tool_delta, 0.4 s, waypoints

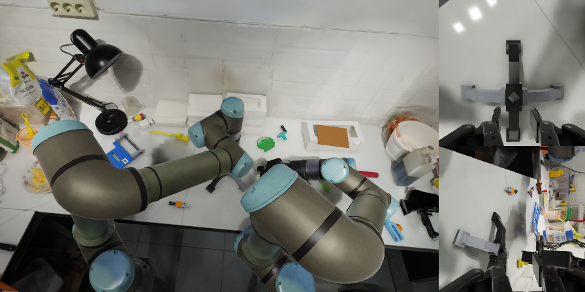R 181 883 477, -87 44 20, -43 -90 10, 34. L 54 917 556, 0 100 0, -74 0 68, 39. Camera 1053, 1 83 56, 100 -2 0

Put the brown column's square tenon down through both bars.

R500500500500500500499 L539581418498487486501
